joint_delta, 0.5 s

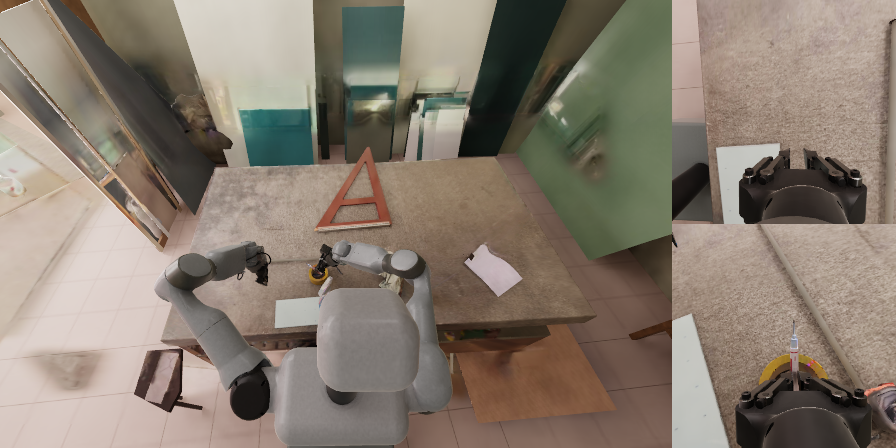R joints 24 81 -95 60 87 -25 -18, 597 122 72, 17 47 -86, 94 -34 0, 10. L joints 122 51 -48 -85 132 -10 -44, 491 352 136, 0 0 -100, 100 2 0, 21. Camera -91 5 1337, 62 0 -79, -1 -100 -1

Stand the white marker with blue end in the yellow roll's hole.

R480511495478494512497490
